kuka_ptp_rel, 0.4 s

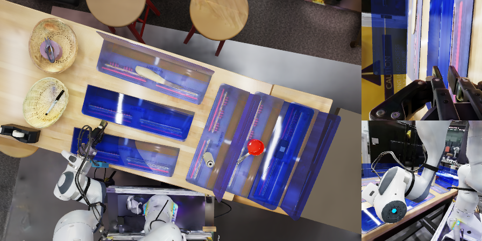R joints 36 13 16 -141 -93 109 57, 465 231 45, 83 -44 -34, -34 9 -94, 16. Camera 650 -110 1101, -16 0 -99, 0 -100 0

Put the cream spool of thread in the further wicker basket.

PTP_REL {A1 -3.06, A2 -9.11, A3 -2.07, A4 -4.36, A5 8.48, A6 7.61, A7 -9.96}
GRIP(29.1)
